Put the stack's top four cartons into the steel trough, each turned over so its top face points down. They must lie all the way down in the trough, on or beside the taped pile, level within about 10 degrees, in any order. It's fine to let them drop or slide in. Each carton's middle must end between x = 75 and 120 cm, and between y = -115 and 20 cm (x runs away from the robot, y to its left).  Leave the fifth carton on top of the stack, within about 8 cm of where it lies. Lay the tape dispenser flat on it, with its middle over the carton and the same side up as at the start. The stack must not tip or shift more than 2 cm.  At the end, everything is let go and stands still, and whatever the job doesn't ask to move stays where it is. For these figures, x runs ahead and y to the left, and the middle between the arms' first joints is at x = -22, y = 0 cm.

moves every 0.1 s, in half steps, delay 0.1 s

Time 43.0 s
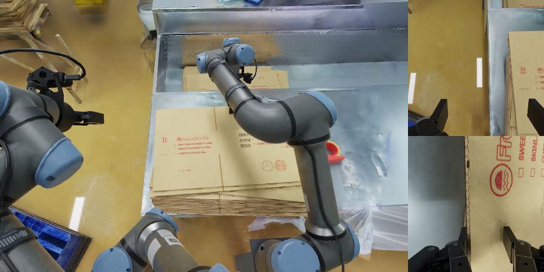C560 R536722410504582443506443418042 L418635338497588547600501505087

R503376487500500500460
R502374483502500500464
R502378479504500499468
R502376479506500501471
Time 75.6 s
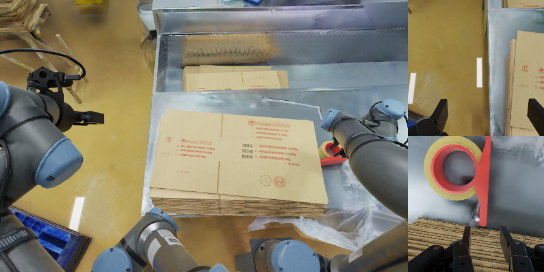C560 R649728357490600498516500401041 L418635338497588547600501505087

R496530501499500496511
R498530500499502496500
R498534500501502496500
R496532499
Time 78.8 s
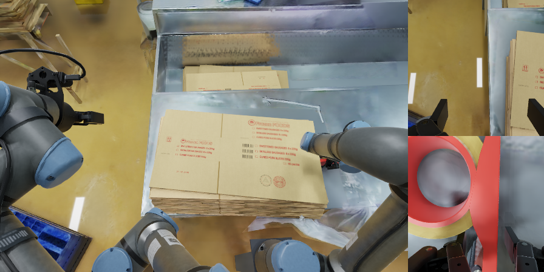C560 R650758357500600500513500401042 L418635338497588547600501505087

R502500500498500500461
R500500500498500500462
R500500500500500500476
R500500500500500500480
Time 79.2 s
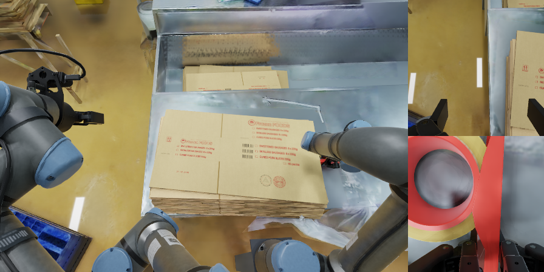C560 R650758357500600499513499401020 L418635338497588547600501505087

R500500500500500500480
R500500500500500500480
hold
hold
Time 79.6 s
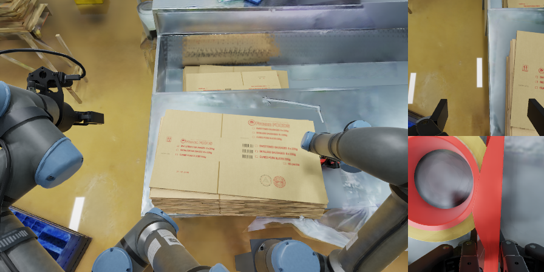C560 R650758357500600500513500401020 L418635338497588547600501505087

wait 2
R500494500
R500488500
R500474502
R501464504
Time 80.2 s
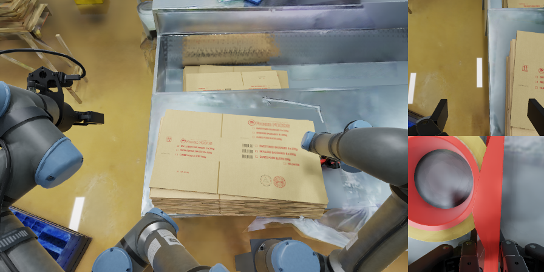C560 R650756357500600499513499401020 L418635338497588547600501505087

R501472504
R500486502
R501496504
R500496502
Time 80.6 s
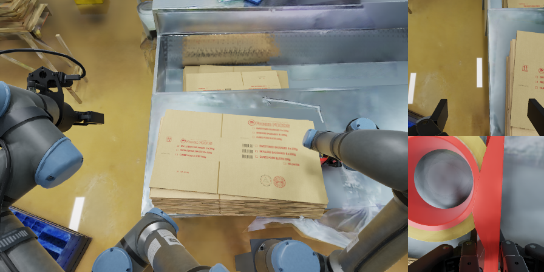C560 R650753357500600500513500401020 L418635338497588547600501505087

R500498502
R500498502
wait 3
R500488500
R500480500
R500458500
R500442502
R502414502
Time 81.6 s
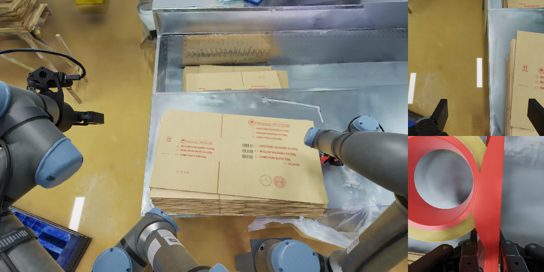C560 R650748357500600500513500401020 L418635338497588547600501505087

R500398502
R500388502
R500388502
R502388502
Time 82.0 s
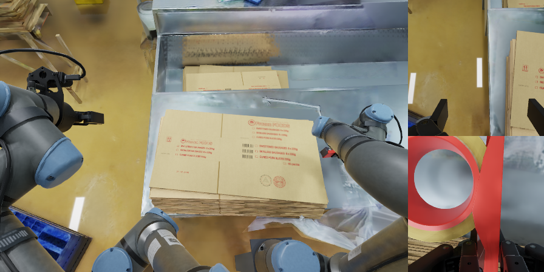C560 R650729357500600500513500401020 L418635338497588547600501505087

R502388502
R500388502
R500388500
R500428500
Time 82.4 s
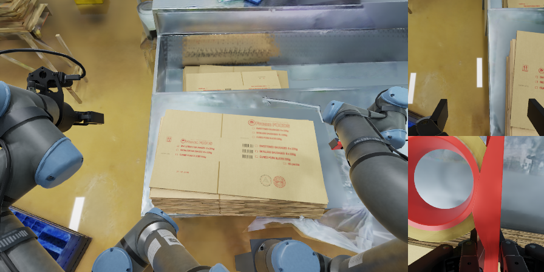C560 R650709357500600500513500401020 L418635338497588547600501505087

R500470500
hold
hold
R486504503
R445508512
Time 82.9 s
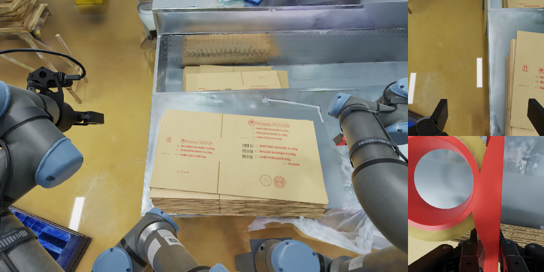C560 R650702357500600500513500401020 L418635338497588547600501505087

R385514519
R332520519
R298528506
R282534487
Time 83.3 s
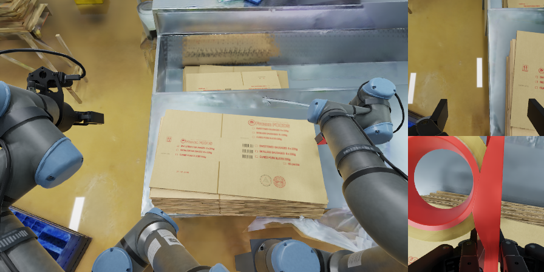C560 R628706360500600500513500401020 L418635338497588547600501505087

R283536466
R298540447
R326540434
R360536433
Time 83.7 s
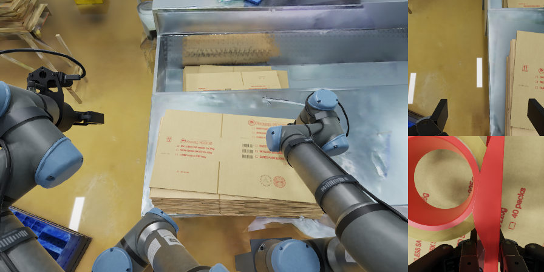C560 R589713353500600500513500401020 L418635338497588547600501505087

R399528443
R438518463
R474508483
R495502495
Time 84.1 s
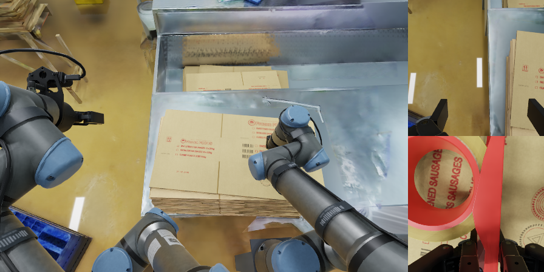C560 R571718344500600500513500401020 L418635338497588547600501505087

hold
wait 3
R500508500
R500518500
R500518500500500500530
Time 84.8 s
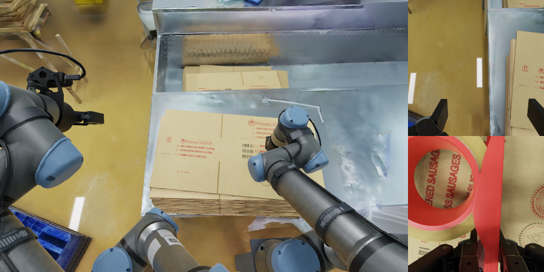C560 R571718344500600500513500401020 L418635338497588547600501505087

R500512500500500500530
R496504499500500500530
R491504498500500500523
R487488499500500500511
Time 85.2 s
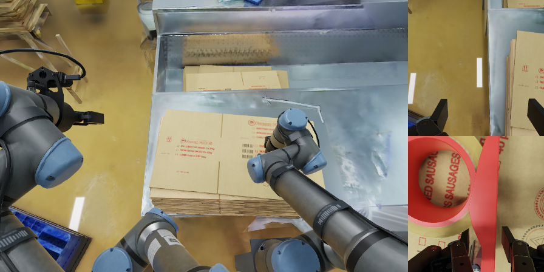C560 R570720344500600500513500401044 L418635338497588547600501505087

R485472499
R490438500
R496418501
R500394502500500500537
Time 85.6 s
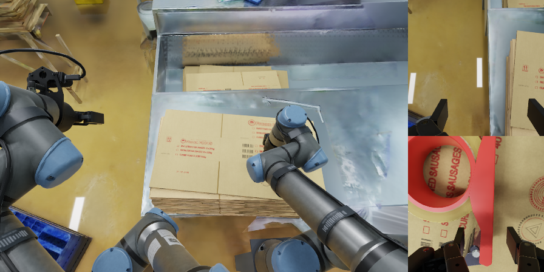C560 R568713343500600500513500401050 L418635338497588547600501505087

R500386500500500500537
R500388500500500500537
R500398500500500500526
R500440500500500500514
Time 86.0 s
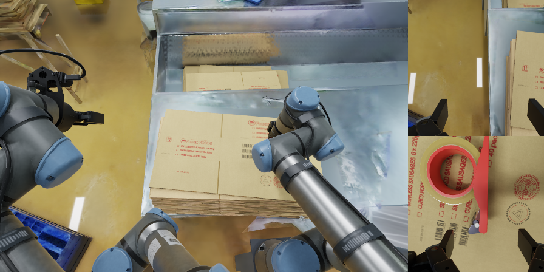C560 R568693344500600500513500401079 L418635338497588547600501505087

R498474500
hold
hold
hold
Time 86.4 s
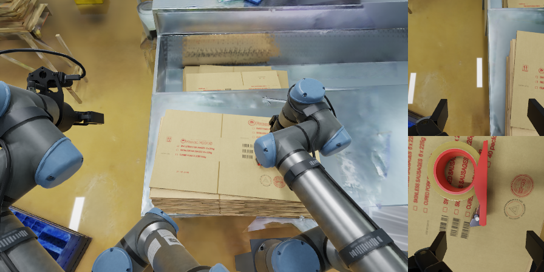C560 R568688344500600500513500401087 L418635338497588547600501505087

hold
hold
hold
hold
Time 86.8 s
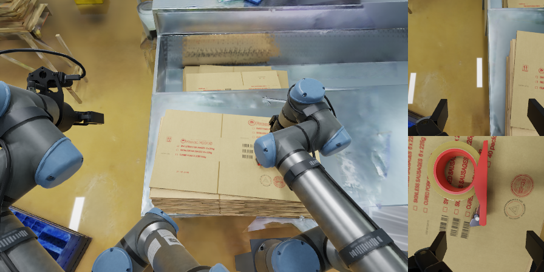C560 R568688344500600500513500401087 L418635338497588547600501505087

hold
hold
hold
hold
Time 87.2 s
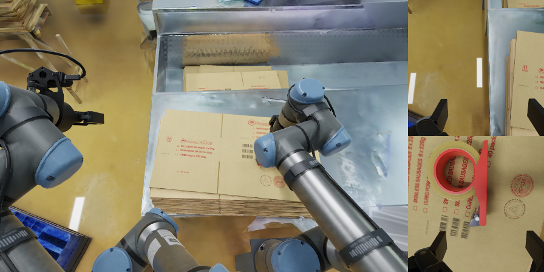C560 R568688344500600500513500401087 L418635338497588547600501505087

hold
hold
hold
hold
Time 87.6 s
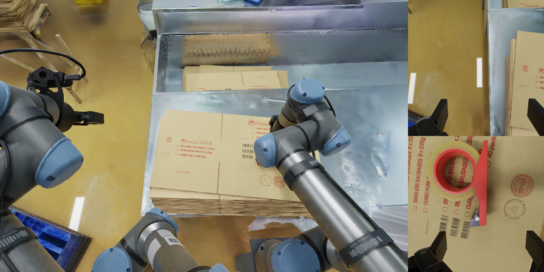C560 R568688344500600500513500401087 L418635338497588547600501505087

done
